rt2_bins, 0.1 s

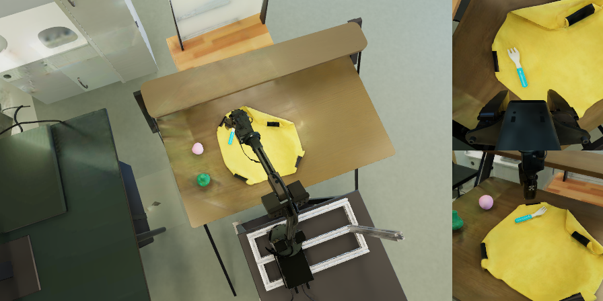R 387 26 115, 4 1 -100, -77 -64 -4, 56. Camera 160 145 1060, 18 -6 -98, -33 -94 0

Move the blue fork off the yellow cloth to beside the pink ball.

0 130 129 119 128 128 135 0
